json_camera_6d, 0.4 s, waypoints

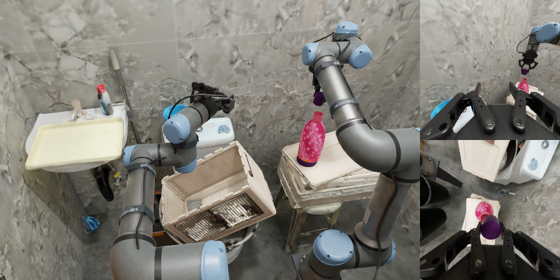R 480 -185 1276, -6 72 70, -45 -64 62, 45. L 47 -163 1063, 48 -45 76, 87 33 -35, 70. Camera 1761, 0 -74 -67
{"right": {"position": [0.480, -0.185, 1.276], "rotation": [-0.893, 0.269, -0.360, -0.445, -0.645, 0.621], "gripper": 0.045}, "left": {"position": [0.047, -0.163, 1.063], "rotation": [0.091, -0.830, -0.551, 0.875, 0.331, -0.354], "gripper": 0.070}}

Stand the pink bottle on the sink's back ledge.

{"right": {"position": [0.516, -0.178, 1.300], "rotation": [-0.858, 0.332, -0.392, -0.513, -0.537, 0.669], "gripper": 0.005}, "left": {"position": [0.049, -0.163, 1.064], "rotation": [0.083, -0.822, -0.563, 0.874, 0.331, -0.354], "gripper": 0.070}}
